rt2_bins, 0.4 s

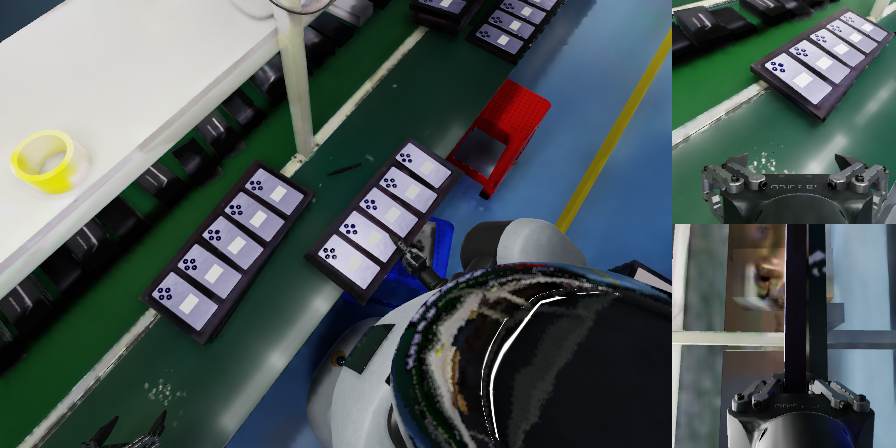R 193 -325 22, 98 -22 2, 2 0 -100, 21. L 369 348 146, 39 -54 -74, -71 -69 14, 102. Camera 100 51 971, 24 -31 -92, -79 -61 0

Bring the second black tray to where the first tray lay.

0 128 155 127 128 128 128 236 128 128 128 128 128 128 0
